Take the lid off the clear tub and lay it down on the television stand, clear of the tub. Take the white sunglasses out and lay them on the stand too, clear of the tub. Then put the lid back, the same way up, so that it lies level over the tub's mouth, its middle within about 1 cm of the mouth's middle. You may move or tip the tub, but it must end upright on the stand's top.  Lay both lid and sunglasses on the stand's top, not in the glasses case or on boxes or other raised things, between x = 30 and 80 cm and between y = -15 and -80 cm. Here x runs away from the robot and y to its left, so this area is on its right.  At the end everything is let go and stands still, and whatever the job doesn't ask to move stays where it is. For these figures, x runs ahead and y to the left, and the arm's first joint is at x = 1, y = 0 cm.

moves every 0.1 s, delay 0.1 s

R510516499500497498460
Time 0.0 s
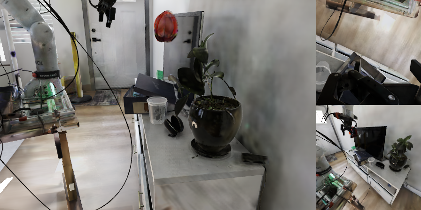C520 R427509568472595517443470576088e327440539

R520532498499493497460
R532551497499489495460
R539564495498486494460
R544573494497483493464
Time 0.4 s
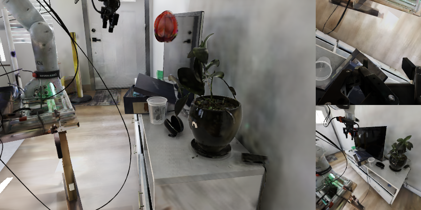C520 R432517568475596516437472573059e331439540

R547577493497482493474
R548579493497481493484
R550579492497481493494
R551579492496481492500
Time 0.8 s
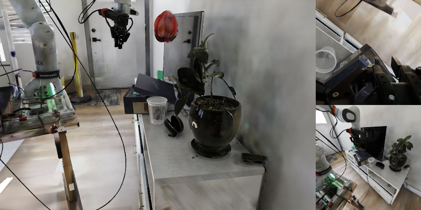C520 R446539567481598511424478562028e345436545

R552579492496481492500
R552579493497481492500
R552580495498482492500
R552577494498482493500
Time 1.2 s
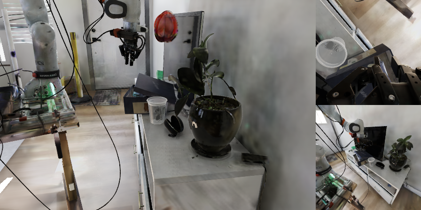C520 R459562566488599505413487547028e364436554

R553574494497483493500
R550564494497485494500
R546556496497487494500
R541548497498488495500
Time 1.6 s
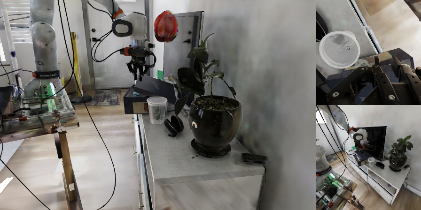C520 R471584564495600502406494533028e383443566

R538543497499489495500
R529529496500492496500
R521516497500496497500
R515505498501498498500
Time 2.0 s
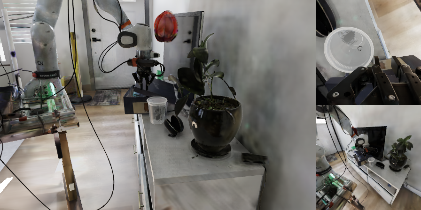C520 R479596563498600499403498524028e395450572

R511498501
R509496502
R507497501
R505498500
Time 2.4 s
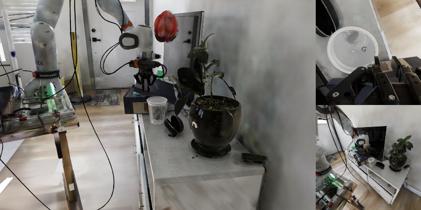C520 R481597563499600499403499523028e397452573

R503499500
hold
hold
hold
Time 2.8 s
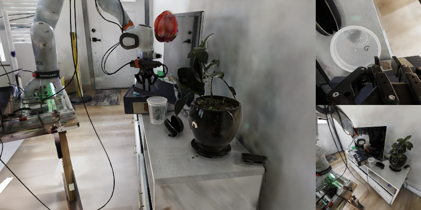C520 R482597563500600500403500523028e397452572

hold
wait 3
R501513499
R503527498
R504535498
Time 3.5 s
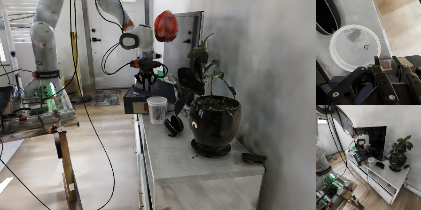C520 R482597564500600501403500523028e398452572

R505538496
R505534497
R506527498
R506517499
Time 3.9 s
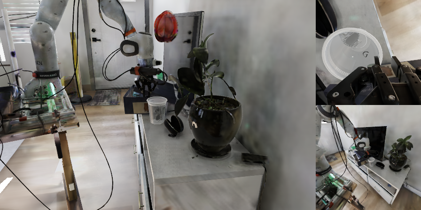C520 R482607563499600501403499523028e403457573

R505509499
R505503499
R504501500
R503500500
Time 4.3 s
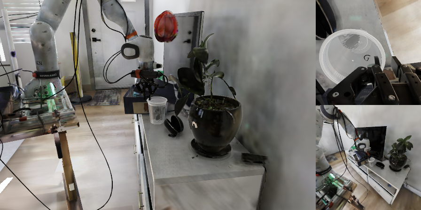C520 R483610563499600500403499523028e406459574

R502501500
hold
hold
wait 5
R500499500500500500472
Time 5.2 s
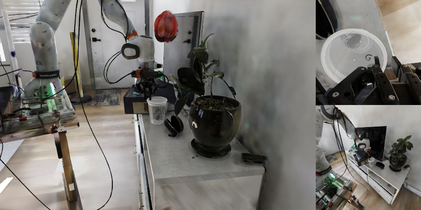C520 R483610563500600500403500523028e406460574

R500499500500500500472
R500499500500500500475
R499499500500500500485
R498493500500500500490
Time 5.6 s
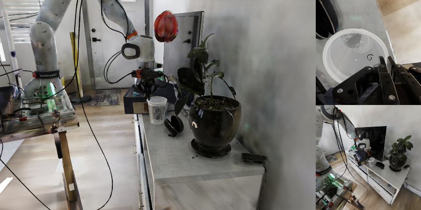C520 R484610563500600500403500523010e406460574

R498486500500500500490
R498474499500500500490
R498461499
R501464476
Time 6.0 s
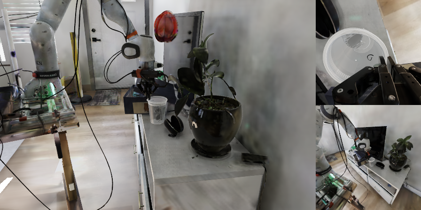C520 R485609563501600500403501523010e405459573

R502472456
R504489432
R506504417500499503490
R510515410500499503490
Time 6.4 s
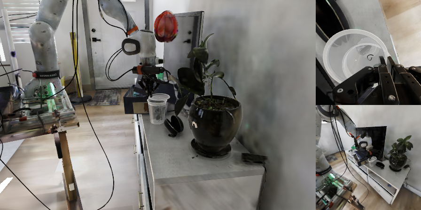C520 R487603550502600500403502523009e404457569

R514523411500499503490
R518528416
R521530421
R523531422
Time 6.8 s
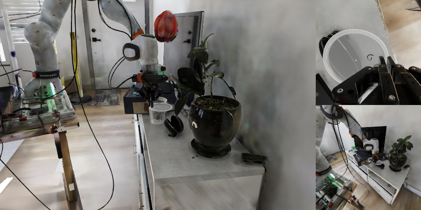C520 R490608521501600499403501523009e411463557

R525531421
R526531420
R527531419
R526534424
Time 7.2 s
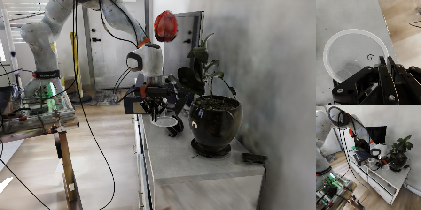C520 R494616496500600499403501523009e418475545

R526537429
R522543449
R519548466
R515545484
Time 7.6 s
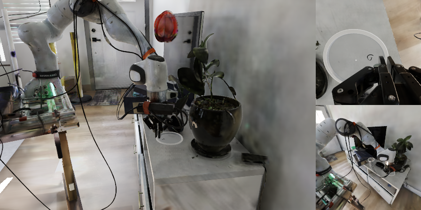C520 R499626475500600500403500524009e422491533

R513539496
R511528501
R509519501
R508512500
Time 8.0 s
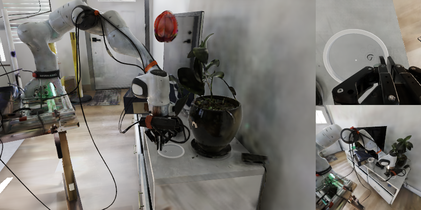C520 R500639473500600500403500523009e424503529

R506510499
R505506498
R505502499
R504500499
